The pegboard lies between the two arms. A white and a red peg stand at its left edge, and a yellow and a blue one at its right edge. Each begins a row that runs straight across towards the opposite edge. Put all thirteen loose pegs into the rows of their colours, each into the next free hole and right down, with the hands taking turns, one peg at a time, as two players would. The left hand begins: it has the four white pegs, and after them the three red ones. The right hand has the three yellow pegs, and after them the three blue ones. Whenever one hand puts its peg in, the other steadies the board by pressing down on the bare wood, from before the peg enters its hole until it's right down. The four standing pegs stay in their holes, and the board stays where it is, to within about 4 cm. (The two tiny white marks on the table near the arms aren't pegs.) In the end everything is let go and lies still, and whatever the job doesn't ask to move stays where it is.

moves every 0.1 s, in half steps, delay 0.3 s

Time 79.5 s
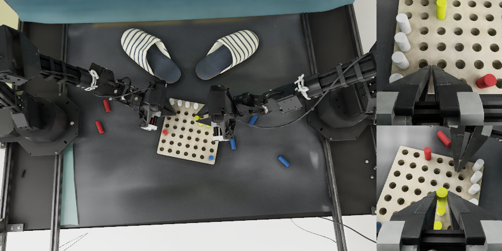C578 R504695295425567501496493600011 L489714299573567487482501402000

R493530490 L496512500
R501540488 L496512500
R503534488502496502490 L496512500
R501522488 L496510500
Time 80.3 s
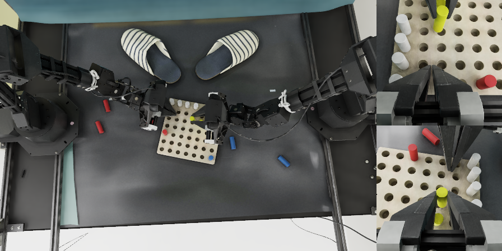C578 R501704297422562512506489599011 L489714299574567487482500402000

R495492490 L496510500
R495492490 L496510500
R497492492 L496510500
R496494496 L496510500
R496494498 L496510500
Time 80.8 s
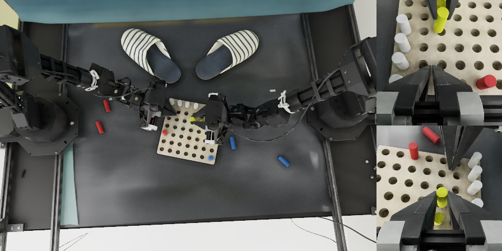C578 R501705297422561511505488599011 L489714299574566487482500402000

R496494500 L496510502
R498496500 L496510500
R498496500 L496510500
R498496500 L496510502
R498496500 L494512500
R496496500 L496510500
R496496500 L496510500
L494512500
L496510500
L496510500
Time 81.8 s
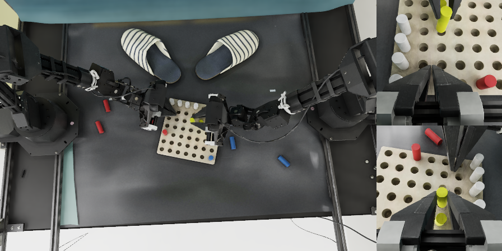C578 R501704296421561511505488599011 L489714299574566487482500402000

L496510500
R502504500500500498490 L494512500
R502508500 L496510500
R502512502500500496490 L494512500
R506518502 L496510500
R504516502 L496510500
R504514504 L496510500
R504512502 L494512500
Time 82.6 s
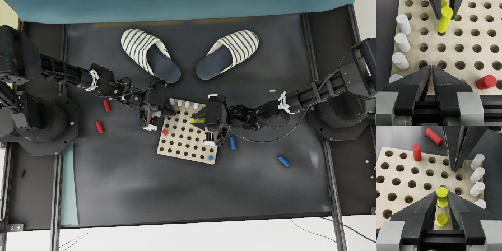C578 R501705296422561511505489599011 L489714299574566487482500402000

R504512504 L496510500
R504514504 L496510500
R504512504 L496510500
R504510504 L496510500
R502506504 L496510500
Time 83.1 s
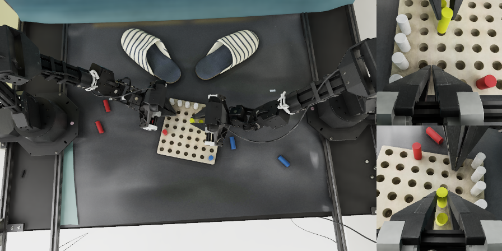C578 R501705296422562511505489599011 L489714299574566487482500402000

R502502504 L496510500
L496510500
L496510500
L496510500
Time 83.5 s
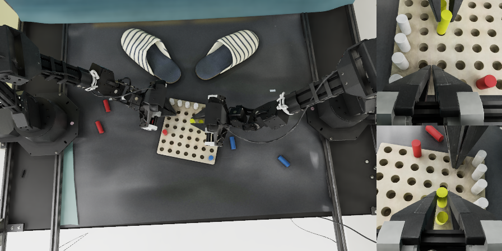C578 R501706296422562511505489599011 L489714299574566487482500402000

L494512500
R502502502 L496510500
L494512500
L496510500
L494512502
L496510500
R500504496500498500490 L496510500
R499506490498494500490 L496510500
R499510492 L494512500
R498514494 L496510500
R500516498502500500490 L496510502
R502514500504500500490 L496510502
R500508500 L496510500
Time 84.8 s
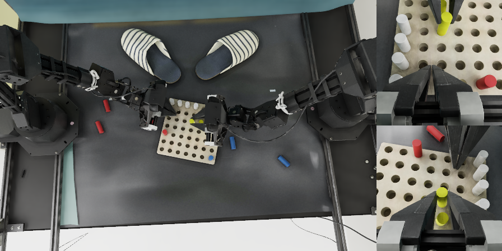C578 R501707296422562509504489599011 L489714299574566487482500402000

L496510502
L496510502
L494512500
R502504498 L494512502
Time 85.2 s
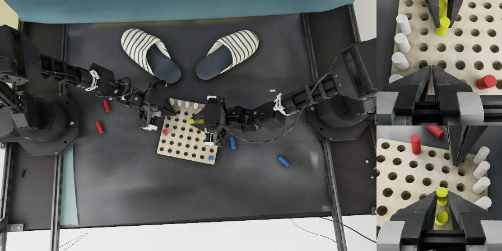C578 R501709296422562510504488599011 L489714299574566487482500402000

L496510500
L496510502
L494512500
L496510500
L496510500
L496510502
L496510500
R500500498500500500517 L494512500
R500500500500500500517 L496510502
R500498498500500500514 L496510500
R498496498 L494512500
R498496498 L494512500
R498494500 L496510502
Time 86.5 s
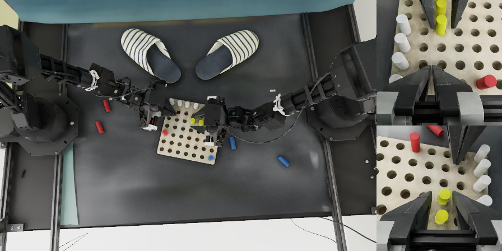C578 R501710296422562511504488599026 L489714299574566487482500402000

R498494500 L496510500
R498484500 L496490502
R498472500 L496470502
R498454500 L494446504506500500500
R498444500 L494428508512498497500
R500452494 L483446511524494506514
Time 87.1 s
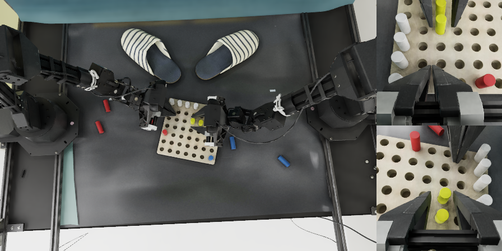C578 R502709296423563511504487599027 L488714299572568487482499402000

R507468490496504500500 L471472514533492514507
R517482481492508497495 L455490521540490529506
R524488471490510497495 L444494529544484537500
R532494468488510497492 L438494532541484549506
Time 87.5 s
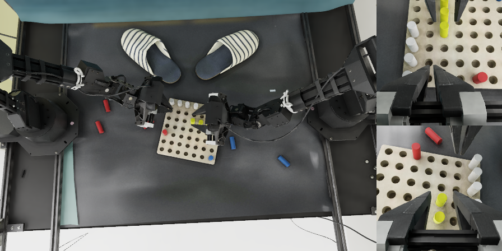C578 R502703296423563512504487599027 L486706301570571495485509402006

R536496466488512495495 L436492534535482556505
R536494468488512495493 L436490532522476564508
R538496466488514493495 L436488532514472569506
R534494472490512493492 L438488528501470578508
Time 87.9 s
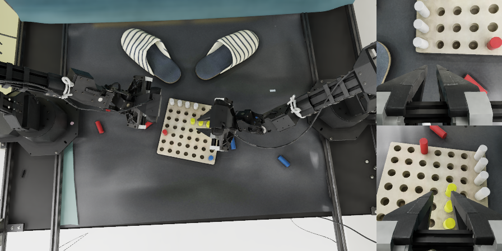C578 R507702291425565512509492599020 L474707306548585520485531406011

R532494472490510495494 L436494528491468586505
R523500483492508496494 L440494526477464581508
R513502491494506498500 L446494527469462576505
R506514496 L459502521468468560506
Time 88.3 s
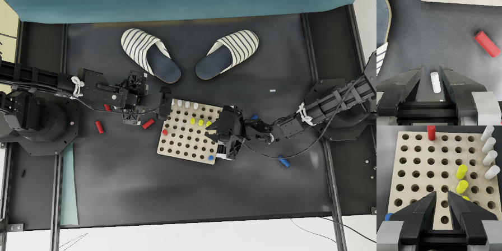C578 R513702286429569514516497599012 L460705311502595530484530406021

R502524500 L471512516471474546500
R500536500502498500494 L487520511482484525500
R500542500502498498494 L497526508491490513500
R502536500 L504520506496496504500
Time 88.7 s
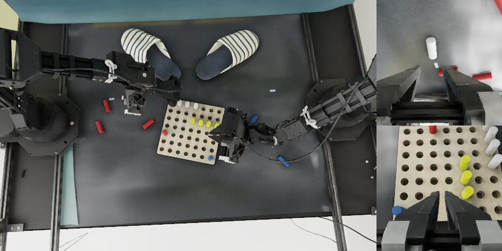C578 R515703284430570514519500598005 L451704314456589510494508400029

R502526500 L506512506
R502516500 L507502508
R502510500 L505498508
R502508500 L506496506
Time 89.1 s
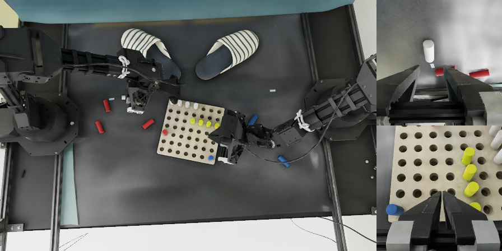C578 R515708284430570514519500598000 L449708314448585501499501400030

R502506500 L506496506
R502508500 L505496508
R502504500 L506496506
L504496504
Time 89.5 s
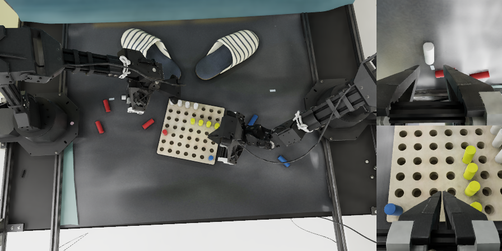C578 R515709284430570514519499598000 L449709314448585501499501400030

hold
hold
hold
L498512502
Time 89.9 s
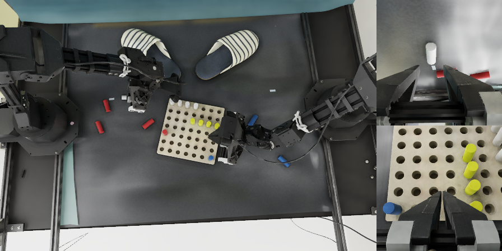C578 R515710284430570514519499598000 L450709315448586501499501400030

L498526502
L496534502502500502500
L492536499
L490532497
L492526496
L490518497
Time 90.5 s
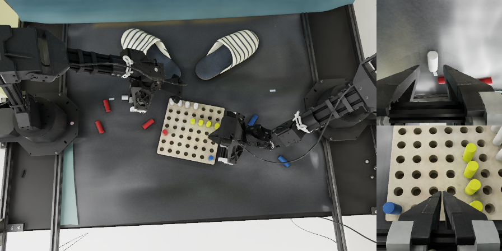C578 R515710284430570514518499598000 L450712315449586502499501400030

L490514497
L490508495500500502494
L490506495500498502494
L490504495
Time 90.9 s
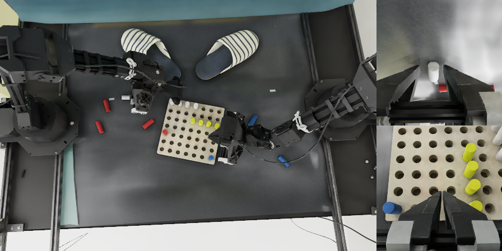C578 R515710284430570514519499598000 L450716316449586502499501400030

L490504495
L490504495
L490504495
L490504497500500502494
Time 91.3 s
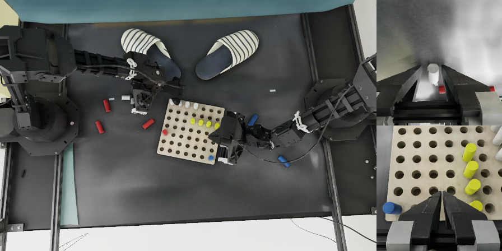C578 R515710284430570514519499598000 L450716315449586502499501400025

L492504496500500502494
L492504497
L492504497
L494502500
L494502498
L494502498500500502481
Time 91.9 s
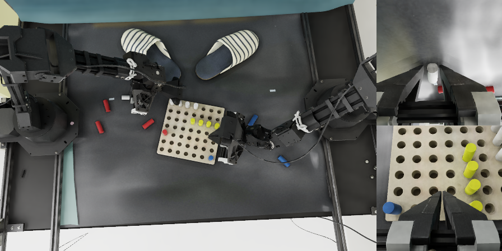C578 R515710284430570514519499598000 L450716315448586501499501400020

L494502498500500502481
L494502500500500502490
L494504500500500502490
L496504500500500502490
L496478500
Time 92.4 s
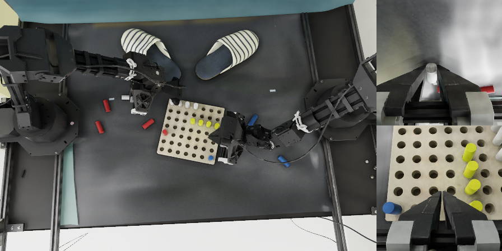C578 R515710284430570514519499598000 L450716315448585501499501400012

L496454500
R500502502 L512416497511506487490
R500502500 L534390498520510469490
R502504500 L571390488536518440490
R502508500 L595400484547522419490
R502508500 L626436476542524398490
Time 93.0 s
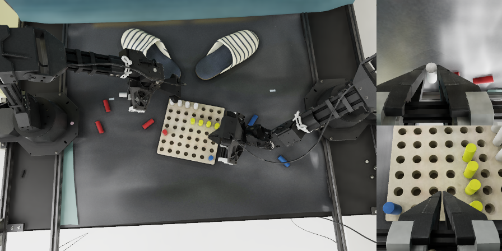C578 R515710284430570514518499598000 L450708316450587505499505400012

R502510500 L642466475531526390490
R502510500 L650484471509524392490
R502510500 L654486472495522395490
R502510500 L652486470474520406490
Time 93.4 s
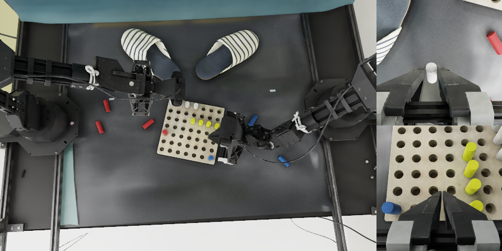C578 R515710284430570514519499598000 L467697314498595532498532405012

R502510500 L650488465459526417490
R502506500 L634494474450524435490
R502506500 L620490480447522447490
R502506498 L593488482460522463490
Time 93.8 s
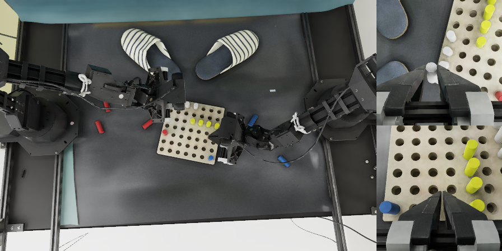C578 R515712284430570514519499598000 L495697309557579524506524403012

L567490486474520474490
L537504492487512485490
L518516499493506492490
L508528504496500496490
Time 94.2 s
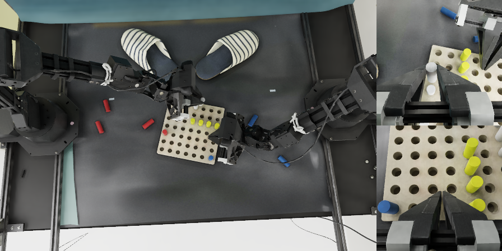C578 R515712284430570514519499598000 L512698305578562496499495400012

L502538506498498498490
L498532506
L498524504
L500508504
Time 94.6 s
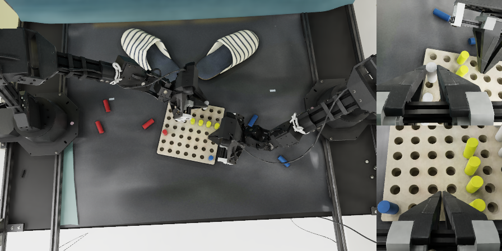C578 R515712284430570514519499598000 L515703304580559490495491401012

L502500504
L502496502
L504494502
L504494502
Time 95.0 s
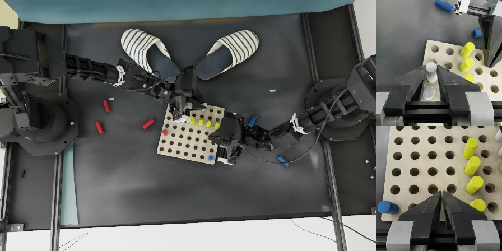C578 R515712284430570514519499598000 L514707304580560490495490401012

L504494502
L504494502
L502494502
L504496502
hold
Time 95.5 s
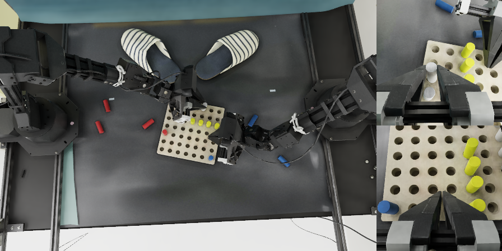C578 R515712284430570514519499598000 L514707305580559491496490401012

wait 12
L498504498500500504490
L494508498
L496508498500500504490
L494512496
L496510498
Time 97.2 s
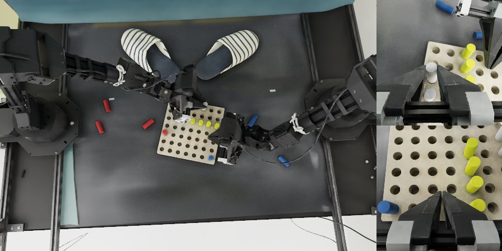C578 R515712284430570514519499598000 L514707305580560491496490401012

L496508498
L496506498
L496506498
L496504496
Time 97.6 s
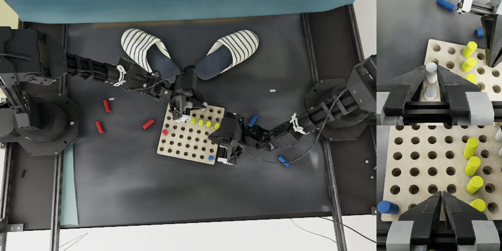C578 R515712284430570514519499598000 L514708305579560491496490401012

L496504496
L496504496
L496502496
L496504496
L496504498
L498504498
hold
hold
hold
L498504498
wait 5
L500504504
L501506508502498500490
L501512508
L501516508
L502512504498498500490
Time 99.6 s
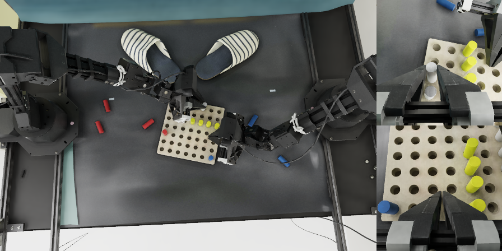C578 R515712284430570514519499598000 L514708305579560491496490401012

L502508498496498500490
L502504500
hold
hold
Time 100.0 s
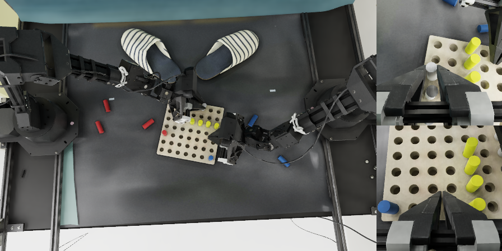C578 R515712284430570514519499598000 L514711305579561491496490401012

L500504502
hold
L500504502
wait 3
L500502500500500500518
L500504500500500500518
L500502502500500500514
L502494502
L504492502
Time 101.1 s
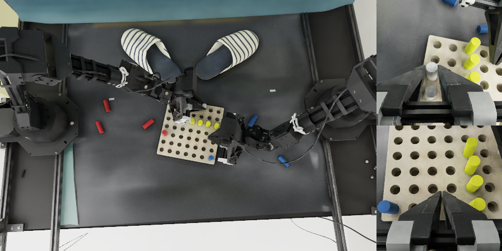C578 R515712284430570514519499598000 L513712305579561491497489401021

L504492504
L504492502
R500480500 L504482504
R500460500500500502500 L502472502
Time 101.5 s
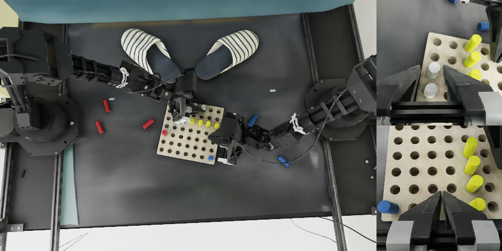C578 R515712284430570514519499598000 L513712305578561491497489401028

R500436500498496504500 L504454502
R498420500497490508500 L504440502
R502438500496478504514 L500450500
R506462502496468498506 L494462500504504498500
R512478505501452490505 L478478497506504500500
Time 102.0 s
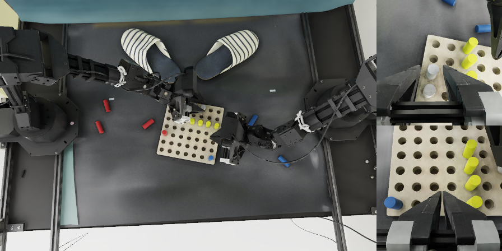C578 R517708283431571512516499599000 L513709304578562490497488401028

R518482503505440486500 L464486494508506503500
R522484499511430481505 L453490489508508503492
R524486500518422475505 L447494489510508503492
R526488500530418472507 L443494486510510503491
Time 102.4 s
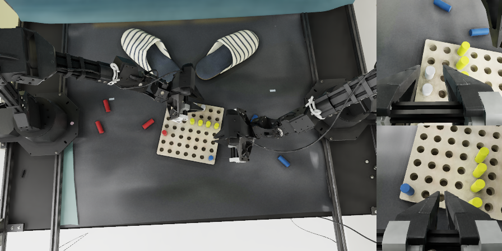C578 R519704280434575494491501600005 L511704304578562490495490401028

R520480501540414470505 L443494486508508503500
R520480503554410469507 L443496486508510503494
R518482505564408468505 L443496486508510503500
R518486501576408467507 L451498487508508503494
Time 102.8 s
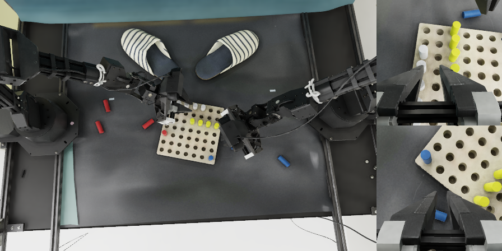C578 R526705277458588476444497583012 L501704302576565489490495401018

R518486497586408467505 L456498491506506502500
R512486497588418473507 L468504494504504502500
R510488499586430477505 L480508497
R500494500569448486506 L490520499
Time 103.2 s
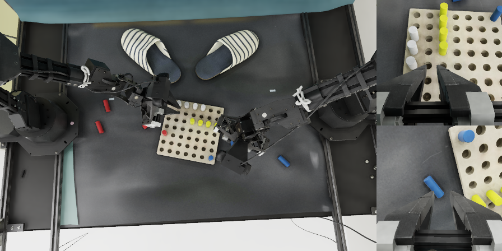C578 R533705276490600500407491536020 L492703299574566488484500401011

R496502500555462491500 L494532502500500504500
R490512503532478498500 L496544502498498506491
R488518503516490501500 L496550502500498506491
R486512501506498504500 L498542502
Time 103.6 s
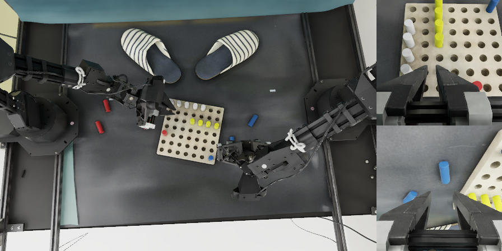C578 R538707275497590544400501492028 L489704298574566488482502402009

R486506499 L496534500
R486498497 L496522500
R488494497 L494514498
R488490497 L494510500
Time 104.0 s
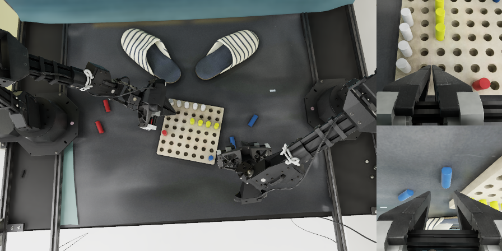C578 R538711276496584554401504485028 L489710299573568488482502402000

R488490497 L496510500
R488490497 L496510500
R488490495 L496510498
R488490497 L496508498
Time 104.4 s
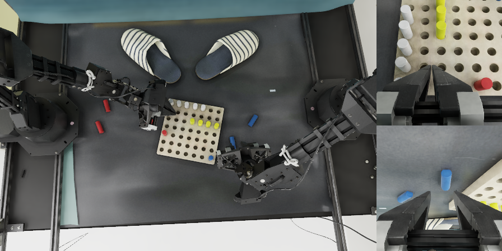C578 R538712276495584555401504485028 L489711299573568488483501401000

R494492500 L496506500
R494494502
R496496500
R498494500
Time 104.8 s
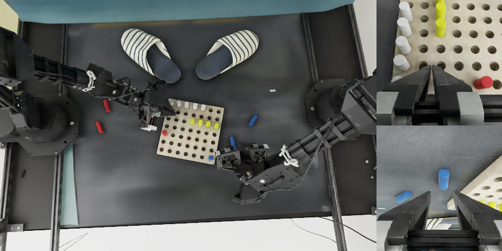C578 R537712275495584554401503485028 L488712299572568488483501401000

R498494502
hold
hold
hold
hold
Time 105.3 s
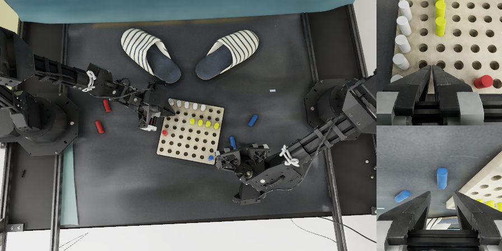C578 R536711275494584554401502485028 L488713299572568488483501401000

R500514502
R500526502
R502538504
R505544508
R507542508
R509536511
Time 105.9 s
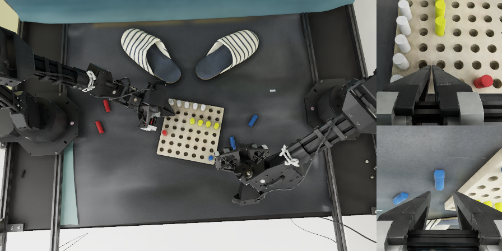C578 R535712274492585553401501485028 L488713299572568488483501401000

R509528509
R509526511
R511522511504502496494
R511518511504502496494
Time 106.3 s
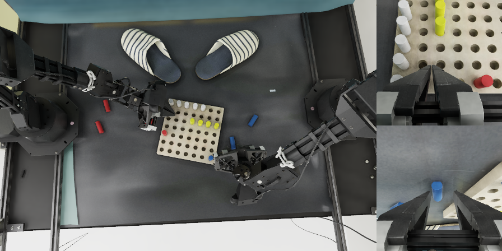C578 R535716274492585552401500485028 L488713299572568488483501401000

R511514511504500496500
R511514509504500496500
R509514509
R511514509
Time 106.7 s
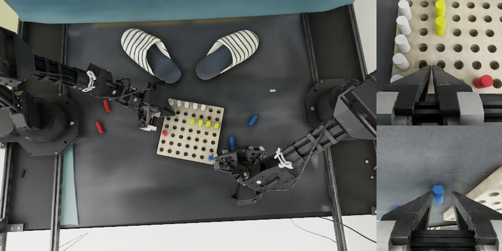C578 R535717274492585553401500485024 L488713299572568488483501401000

R508510506502500496494
R506506504502500498494
R504504502
hold
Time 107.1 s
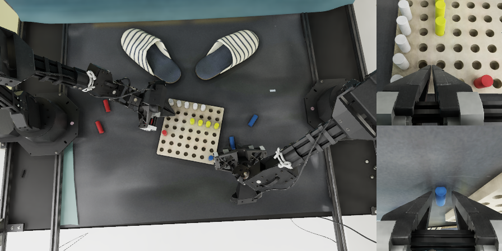C578 R536719275493584553401501485022 L488713299572568488483501401000

hold
hold
R500500500500500500481
R500500500500500500481
R502500498500500500489
